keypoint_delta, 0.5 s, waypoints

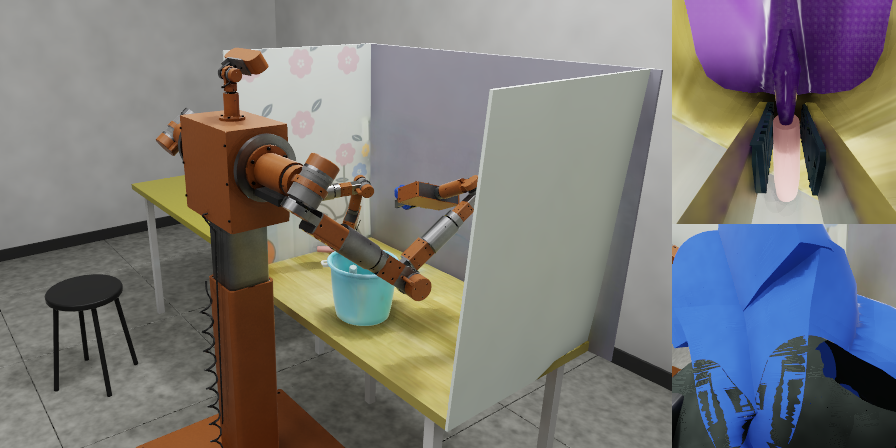R 204 585 1775, -54 44 72, 84 31 44, 28. L 29 889 2150, -20 97 14, -19 11 -98, 17. Camera 905, 0 34 94, 100 0 0

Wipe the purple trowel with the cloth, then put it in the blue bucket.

R500499500524510512476493487 L517499475506498516499502483
